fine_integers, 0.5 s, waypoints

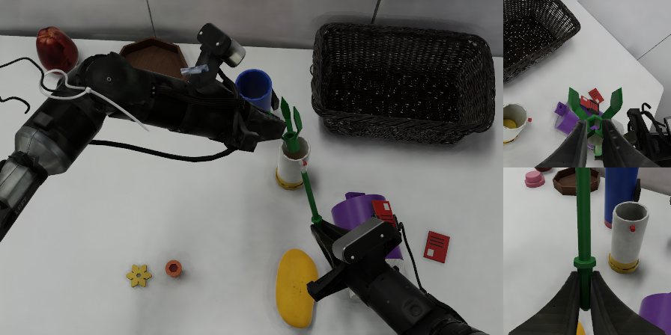R 289 -92 149, 69 60 -41, 64 -77 -5, 9. L 364 -15 306, 17 -82 -55, -71 -49 50, 9. Camera 16 -16 951, 41 3 -91, 7 -100 0
28934,-9237,14860,-22129,-7540,-14104,922,36447,-1496,30648,20850,-7795,6423,927

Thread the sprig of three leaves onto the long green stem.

28925,-9225,14868,-22147,-7531,-14092,0,35716,-2274,29976,20864,-7786,6362,352
